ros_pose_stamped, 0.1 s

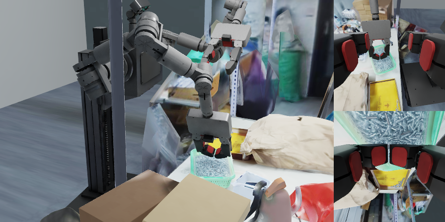R 526 -130 82, 0 49 -87, -100 1 0, 1. L 479 32 448, -10 -83 -55, -99 15 -3, 106. Base. Head 3 49. Camera 888 -1708 884, -33 88 -34, 94 35 0
right_pose: {position: {x: 0.5261, y: -0.1297, z: 0.0823}, orientation: {x: -0.680, y: 0.688, z: 0.180, w: 0.179}}
right_gripper: {position: 0.0014}
left_pose: {position: {x: 0.4791, y: 0.0322, z: 0.4478}, orientation: {x: 0.569, y: -0.671, z: 0.322, w: 0.350}}
left_gripper: {position: 0.1058}
base: {forward: 0.0000, left: 0.0000, turn_left: 0.000}
head: {pan: 0.051, tilt: 0.851}

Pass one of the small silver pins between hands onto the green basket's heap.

right_pose: {position: {x: 0.5260, y: -0.1297, z: 0.0799}, orientation: {x: -0.680, y: 0.688, z: 0.181, w: 0.179}}
right_gripper: {position: 0.0000}
left_gripper: {position: 0.1053}
head: {pan: 0.051, tilt: 0.849}
